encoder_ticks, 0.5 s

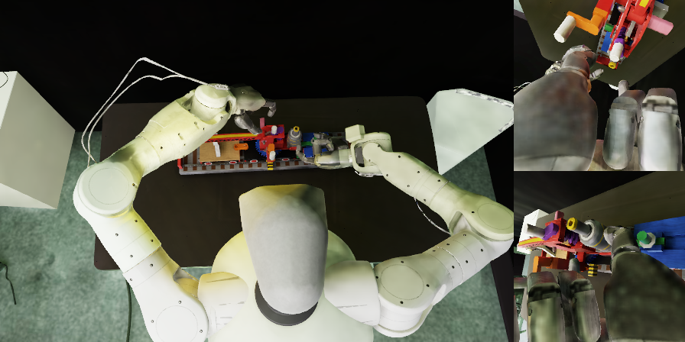R joints 68 -62 6 100 130 -44 -15, 466 -121 197, 80 49 -34, 52 -85 0, 53, tips -37 -65 203, -34 -125 203, -15 -76 99, 4 -80 92, 22 -87 79. L joints 122 -31 -36 87 -68 12 11, 496 17 281, -19 -29 -94, 83 -55 0, 48, tips -39 76 198, -37 134 197, -12 79 97, 5 80 91, 24 86 80. Camera 3 52 1301, 32 -1 -95, -7 -100 -1
2825,1347,2120,3184,3524,1553,1880,53,-37,-65,203,-34,-125,203,-15,-76,99,4,-80,92,22,-87,79,3431,1692,1637,3032,1271,2187,2171,48,-39,76,198,-37,134,197,-12,79,97,5,80,91,24,86,80

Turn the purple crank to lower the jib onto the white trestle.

2857,1310,2082,3210,3531,1559,1865,60,-38,-63,203,-35,-128,203,-15,-76,100,4,-80,92,22,-87,79,3452,1666,1633,3052,1268,2200,2179,60,-41,72,198,-39,139,198,-12,79,97,5,80,91,24,86,80
